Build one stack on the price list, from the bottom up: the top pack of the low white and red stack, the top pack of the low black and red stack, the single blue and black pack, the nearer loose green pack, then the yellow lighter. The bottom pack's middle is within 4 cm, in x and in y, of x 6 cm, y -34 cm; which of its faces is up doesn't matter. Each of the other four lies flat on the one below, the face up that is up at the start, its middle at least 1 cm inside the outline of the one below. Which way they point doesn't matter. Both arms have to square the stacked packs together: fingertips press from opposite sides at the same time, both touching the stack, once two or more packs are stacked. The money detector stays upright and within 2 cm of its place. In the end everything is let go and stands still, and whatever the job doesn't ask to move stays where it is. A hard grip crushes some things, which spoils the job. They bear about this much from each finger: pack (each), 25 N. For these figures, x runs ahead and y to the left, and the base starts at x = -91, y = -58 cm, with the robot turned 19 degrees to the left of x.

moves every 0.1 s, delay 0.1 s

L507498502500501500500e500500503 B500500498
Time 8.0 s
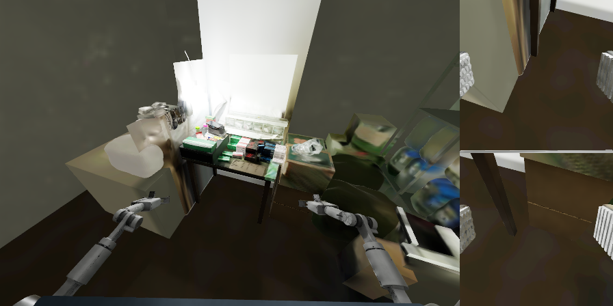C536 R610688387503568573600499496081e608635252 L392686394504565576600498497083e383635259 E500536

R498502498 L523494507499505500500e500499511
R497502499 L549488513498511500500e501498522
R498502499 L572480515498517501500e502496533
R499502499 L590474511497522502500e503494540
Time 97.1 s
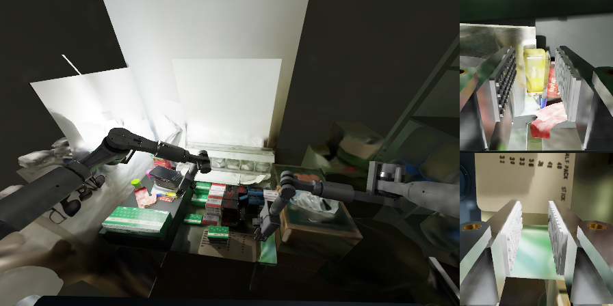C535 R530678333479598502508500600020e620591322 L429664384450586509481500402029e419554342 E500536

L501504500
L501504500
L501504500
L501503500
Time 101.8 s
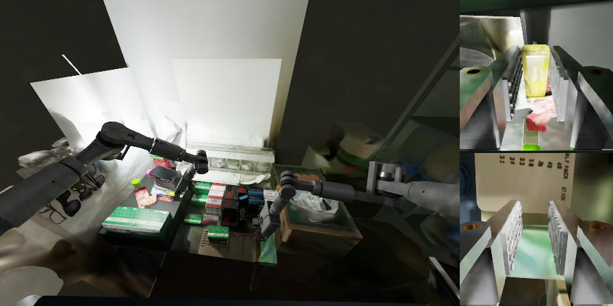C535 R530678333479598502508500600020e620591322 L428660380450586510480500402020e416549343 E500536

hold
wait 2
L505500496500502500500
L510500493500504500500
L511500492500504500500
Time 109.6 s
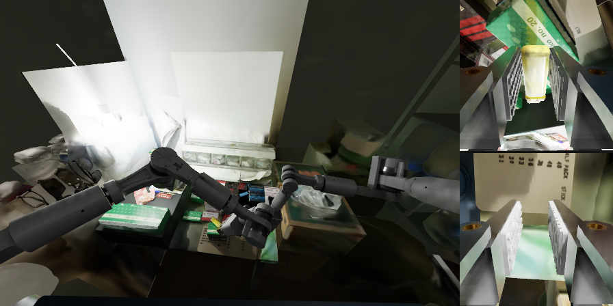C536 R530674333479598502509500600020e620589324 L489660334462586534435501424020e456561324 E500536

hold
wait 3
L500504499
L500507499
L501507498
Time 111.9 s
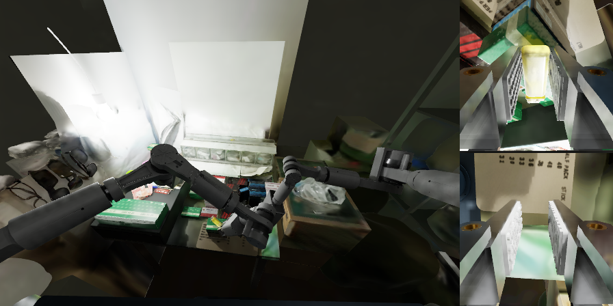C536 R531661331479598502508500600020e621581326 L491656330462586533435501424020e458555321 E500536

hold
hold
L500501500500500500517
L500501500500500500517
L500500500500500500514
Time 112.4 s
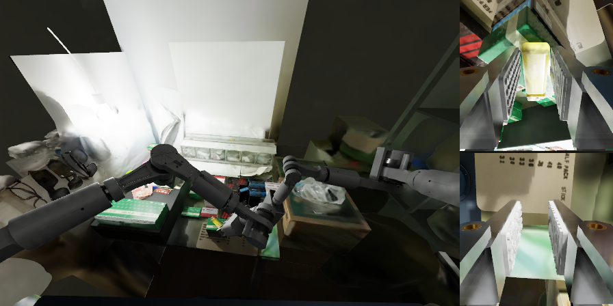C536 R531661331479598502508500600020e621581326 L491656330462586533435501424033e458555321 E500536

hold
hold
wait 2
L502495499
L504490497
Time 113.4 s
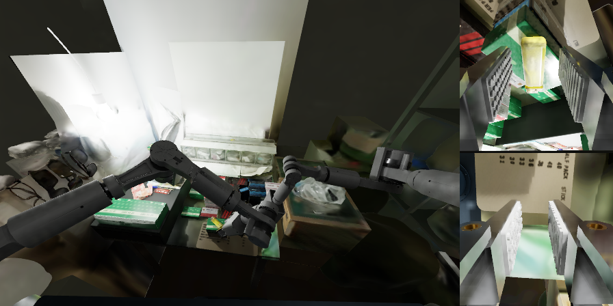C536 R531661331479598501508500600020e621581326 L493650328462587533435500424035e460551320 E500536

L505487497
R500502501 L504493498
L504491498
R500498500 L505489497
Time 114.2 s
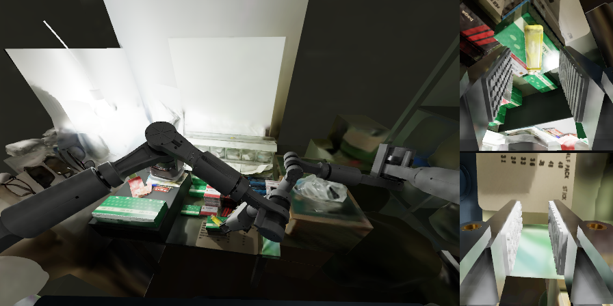C536 R530659331479598501507500600020e621581328 L496640325462587532436501423035e463541318 E500536

hold
R500497500
R500497500
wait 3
L496497500498498498500
L492493500497496495500
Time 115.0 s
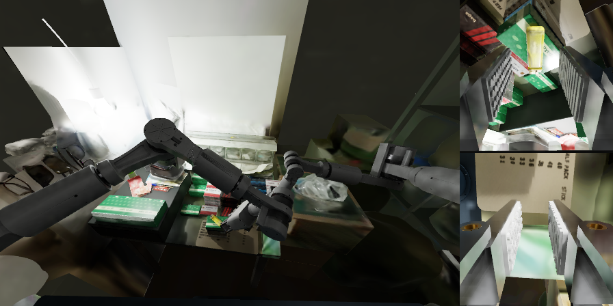C536 R530658331479598501507500600020e621580328 L495638325462587531436500423035e461538319 E500536

L490491501497495494500
L493494501498497496500
L493496502498498497500
L490495502498497497500
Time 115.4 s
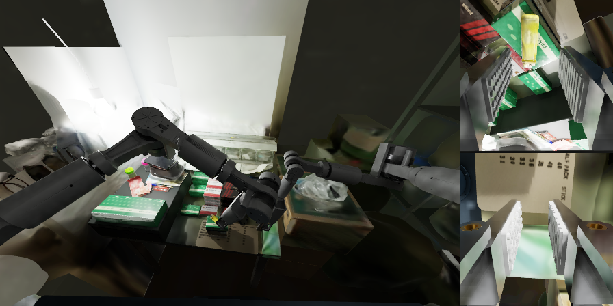C536 R530658331479598501507500600020e621580328 L492634325467591526440501420035e453535325 E500536

L488494502498496497500
L488494501498497496500
L488494502498497496500e479489510
L487494502497497497500e479489509
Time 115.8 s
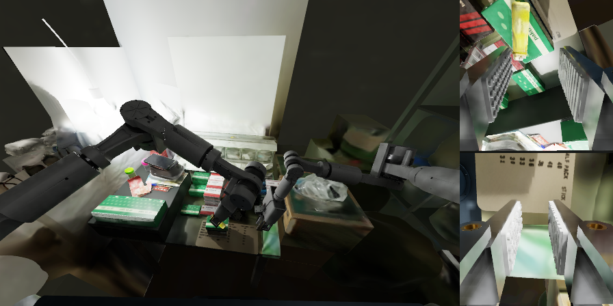C536 R530658331479598501507500600020e621580328 L486632326471594520445501417035e445532330 E500536

L492496502499498498500
L492498502499498498500
L488499502498497497500
L486499503498497496500
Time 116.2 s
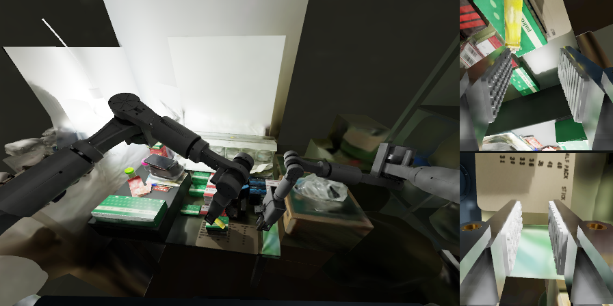C536 R530658331479598501507500600020e621580328 L482630327474595518447502415035e438530333 E500536

L486498503498497496500
L487498503498497497500
L488499502498497497500
L489499502498497497500
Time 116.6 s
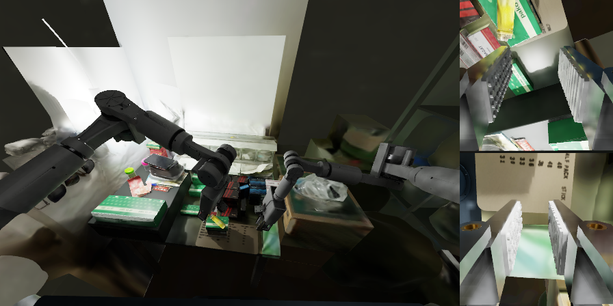C536 R530658331479598501507500600020e621580328 L477629328478597514451501413035e429529336 E500536

L493499502
L494500501499499499500
L493500501499499498500
L492500502499498498500
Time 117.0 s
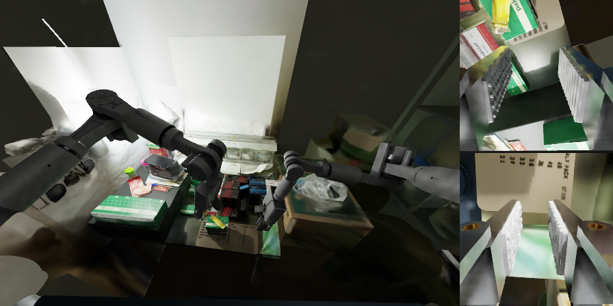C536 R530658331479598501507500600020e621580328 L474629328480597512452501412035e423529338 E500536

L493500502
L494500501499498499500
L494500501499498498500
L495500501
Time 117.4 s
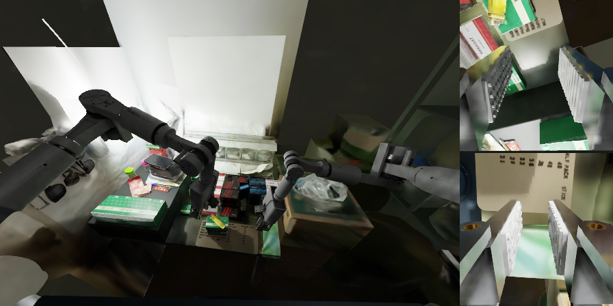C536 R530658331479598501507500600020e621580328 L471629329482598510455501411035e418530339 E500536

L495500501499499499500
L496500501
L496500501499499499500
L496500500
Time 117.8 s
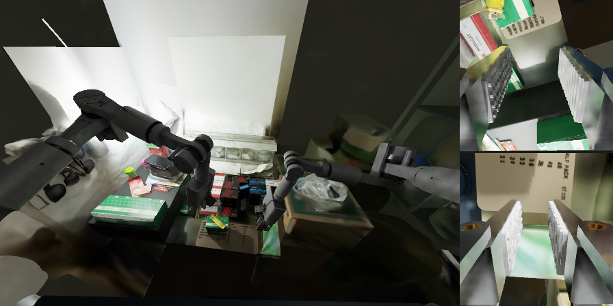C536 R530658331479598501507500600020e621580328 L469629329484598509456501410035e415530340 E500536

L496500501499499499500
L496500501499499498500
L496501501
L496501501500499499500
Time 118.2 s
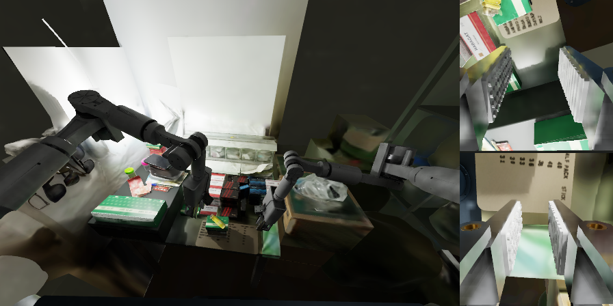C536 R530658331479598501507500600020e621580328 L468628330485599507457500410035e411530340 E500536

L496500501e491507502
L495500501499499499500e491508502
L497501499
hold
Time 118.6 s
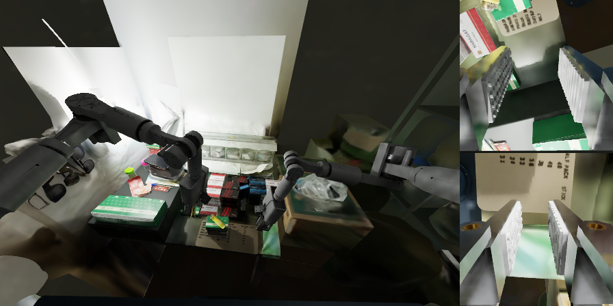C536 R530658331479598501507500600020e621580328 L466628330487599506458500409035e408532341 E500536

hold
hold
hold
hold
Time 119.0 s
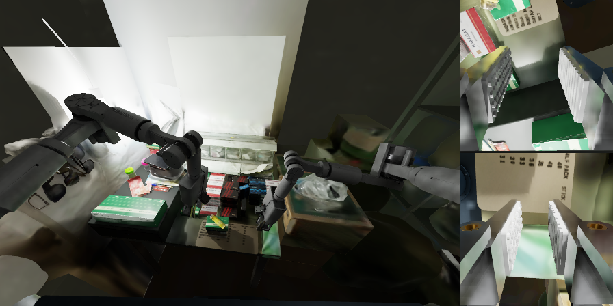C536 R530658331479598501507500600020e621580328 L466628330487599506458500409035e408532341 E500536

hold
hold
hold
hold
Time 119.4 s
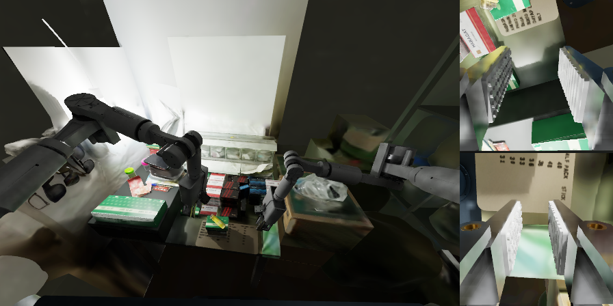C536 R530658331479598501507500600020e621580328 L466628330487599506458500409035e408532341 E500536

hold
hold
hold
hold
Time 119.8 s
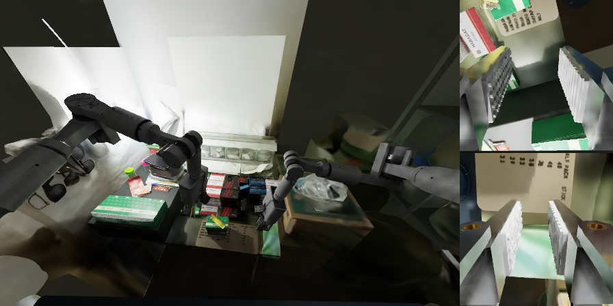C536 R530658331479598501507500600020e621580328 L466628330487599506458500409035e408532341 E500536

done
